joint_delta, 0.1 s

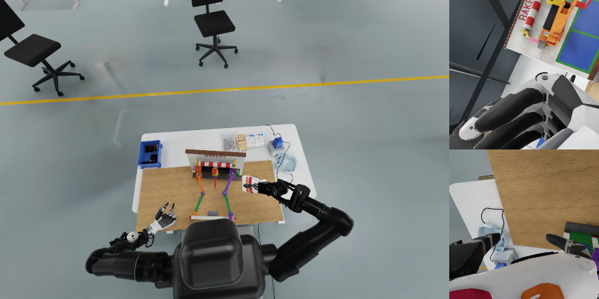R joints 98 -61 -9 112 -127 22 26, 349 -185 279, 19 -35 -92, 11 94 -33, 54, tips -26 108 191, -28 179 198, -32 130 140, -50 131 137, -69 135 136. L joints -11 51 -14 -75 -68 -34 30, 306 278 145, 87 -34 35, 20 -40 -89, 43, tips 25 116 191, 27 177 196, 33 132 138, 50 134 137, 68 137 134. Camera 8 -25 1314, 49 -1 -87, -2 -100 0

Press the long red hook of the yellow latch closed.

R494471493511488486508506t500501500i500499500 L500500500500500500500506t500500500i500500500
